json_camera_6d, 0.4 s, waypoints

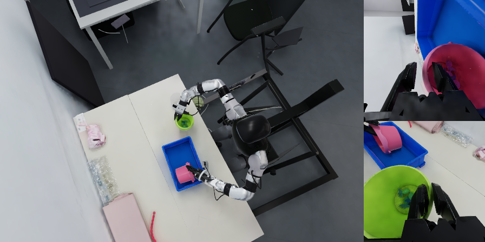R -33 -11 1340, -36 86 37, -92 -39 -1, 16. L 36 281 1289, -81 -41 42, 21 47 86, 31. Camera 1427, 0 -30 -95
{"right": {"position": [-0.033, -0.011, 1.340], "rotation": [-0.131, 0.341, -0.931, -0.923, -0.385, -0.012], "gripper": 0.016}, "left": {"position": [0.036, 0.281, 1.289], "rotation": [0.551, -0.779, 0.299, 0.207, 0.475, 0.855], "gripper": 0.031}}

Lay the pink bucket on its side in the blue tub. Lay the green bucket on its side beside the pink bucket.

{"right": {"position": [-0.023, 0.029, 1.254], "rotation": [0.350, 0.381, -0.856, -0.850, -0.256, -0.461], "gripper": 0.000}, "left": {"position": [0.058, 0.281, 1.281], "rotation": [0.551, -0.779, 0.299, 0.208, 0.475, 0.855], "gripper": 0.033}}
